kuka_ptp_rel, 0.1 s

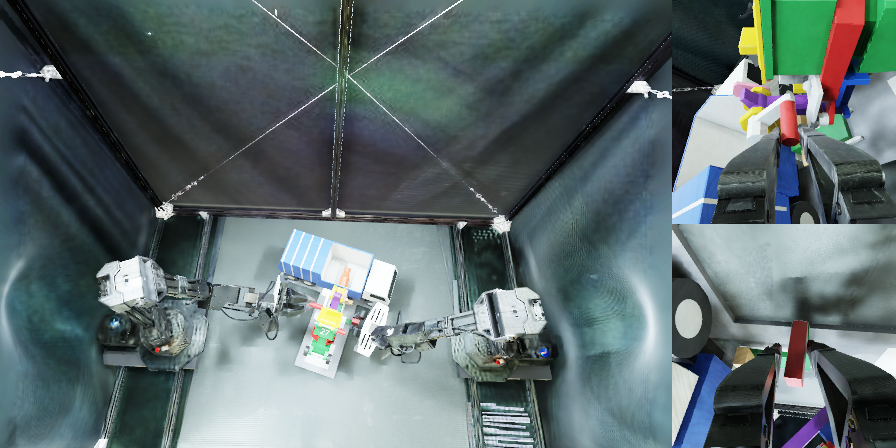R joints 3 9 40 -55 27 -108, 57 -77 35, 35 39 -85, -90 39 -19, 18. L joints 22 3 59 -149 48 -146, 81 56 135, -4 -97 -26, -65 22 -72, 13. Camera -218 11 1257, 44 -2 -90, 3 -100 3

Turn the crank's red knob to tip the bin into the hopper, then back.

R: GRIP(16.5)
L: PTP_REL {A1 0.20, A2 1.37, A3 0.01, A4 -0.32, A5 1.21, A6 0.79}
L: GRIP(0.0)
